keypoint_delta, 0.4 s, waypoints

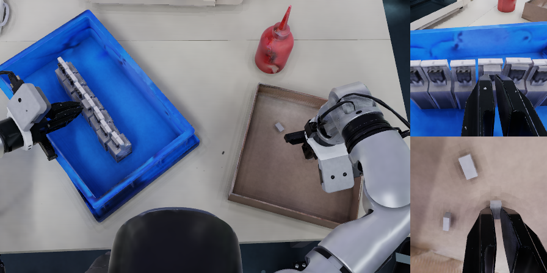R 240 841 280, 1 100 -1, -97 0 -24, 8. L -163 778 328, 76 35 55, 58 1 -82, 5. Camera 861, 6 94 34, 100 -6 0

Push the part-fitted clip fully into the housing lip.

R514462496467500512481496520 L507500504500499500500499500
